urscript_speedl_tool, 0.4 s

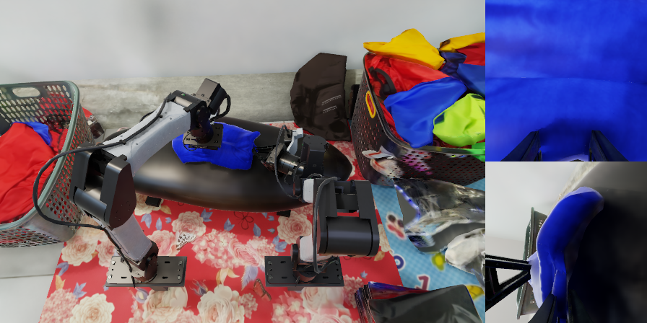R 43 722 500, -80 22 56, 33 94 11, 9. L -102 709 518, 5 95 31, 99 -1 -11, 34. Camera 1046, 0 84 54, 100 0 0

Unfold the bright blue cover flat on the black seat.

speedl(in_tool([0.000, 0.000, 0.000, 0.00, 0.00, 0.00]), a=5) # right
rq_move(255) # right
speedl(in_tool([0.010, -0.002, 0.018, 0.01, -0.01, 0.00]), a=5) # left
rq_move(167) # left
